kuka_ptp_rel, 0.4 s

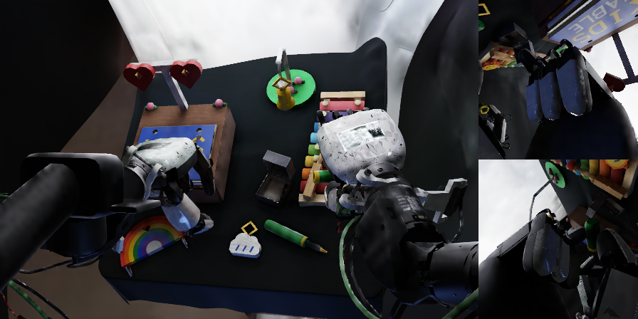R joints -51 -33 22 38 57 -90, 353 -143 142, 23 47 -85, -93 -15 -33, 16, tips 14 88 73, 13 47 77, 17 73 10, 36 72 1, 51 71 -11. L joints 20 -61 23 77 72 -48, 320 45 109, 0 -75 -66, 97 15 -17, 44, tips 39 -105 75, 36 -35 78, 22 -73 14, 35 -72 0, 48 -70 -14. Camera -5 -194 724, 53 26 -80, 14 -97 -22

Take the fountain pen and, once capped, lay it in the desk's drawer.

R: PTP_REL {A1 0.48, A2 0.29, A3 0.03, A4 0.13, A5 -0.75, A6 -0.08}
R: GRIP(0.0)
L: PTP_REL {A1 10.86, A2 -13.73, A3 11.01, A4 28.21, A5 -11.15, A6 0.91}
L: GRIP(41.1)
